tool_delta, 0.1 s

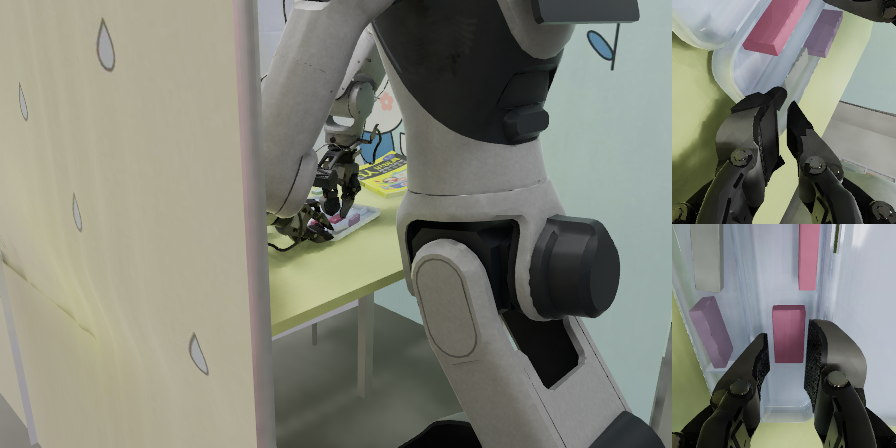R 2 465 1321, -7 99 -12, -84 0 54, 24. L -18 461 1218, 69 49 53, 43 -87 25, 0. Camera 484, 0 35 94, 100 0 0

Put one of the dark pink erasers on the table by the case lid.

R500500501500500500476 L500497500501500500501
